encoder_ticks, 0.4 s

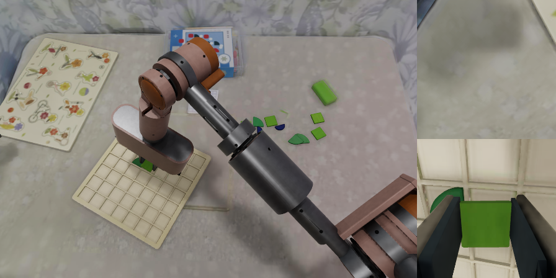R joints 147 -106 -133 -56 37 95 76, 437 71 29, 4 25 -97, -45 -86 -24, 24. L joints -116 -100 89 -107 14 133 -36, 445 419 91, -1 1 -100, 67 -74 -1, 78. Camera 234 -78 582, 42 4 -91, 3 -100 -3
3718,841,534,1408,2472,3131,2911,24,730,908,3062,826,2204,3566,1634,78

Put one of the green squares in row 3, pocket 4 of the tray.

3728,849,514,1411,2494,3125,2913,38,730,908,3062,826,2204,3566,1634,78
